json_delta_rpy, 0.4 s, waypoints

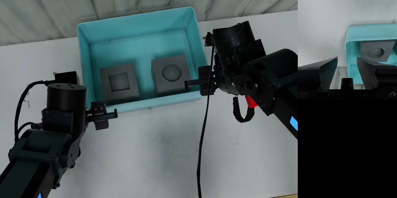R 469 -142 160, 35 0 -94, -1 100 0, 38. L 433 177 132, 47 3 -88, -4 100 1, 56. Camera 264 38 760, 28 -3 -96, -11 -99 0

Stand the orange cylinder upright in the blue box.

{"right": {"position": {"x": -25.8, "y": -34.8, "z": 4.6}, "rotation": {"roll": -1.0, "pitch": 0.3, "yaw": 0.7}}, "left": {"position": {"x": -33.2, "y": 33.6, "z": -1.6}, "rotation": {"roll": -0.3, "pitch": -6.5, "yaw": -2.5}, "grip": 0.79}}
